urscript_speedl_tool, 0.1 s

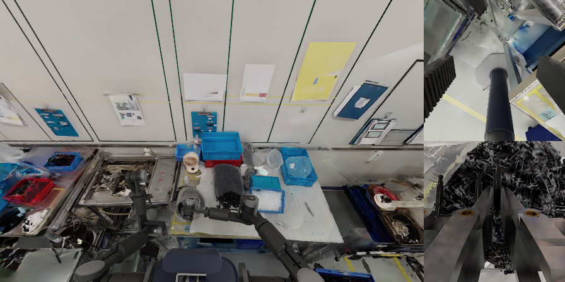R -176 1230 563, -15 80 59, 81 -24 53, 7. L -449 1154 506, 1 100 -6, 78 3 63, 74. Camera 1315, 0 71 70, 100 -1 0

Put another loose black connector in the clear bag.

speedl(in_tool([-0.006, -0.002, 0.012, 0.00, 0.00, 0.00]), a=5) # right
rq_move(255) # right
speedl(in_tool([0.000, 0.000, 0.000, 0.00, 0.00, 0.00]), a=5) # left
rq_move(3) # left
